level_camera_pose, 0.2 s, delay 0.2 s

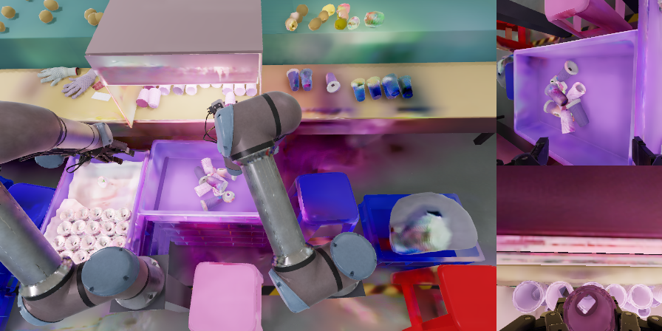R -96 899 852, -3 31 95, -100 0 -3, 49. L -506 937 601, 63 77 7, -78 63 0, 88. Camera 937, -2 86 51, 100 2 0
R476725463497531595400500497049 L374734400563577507422563500088

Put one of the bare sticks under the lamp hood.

R476725456497531595400500497073 L373734400563577508422563500087
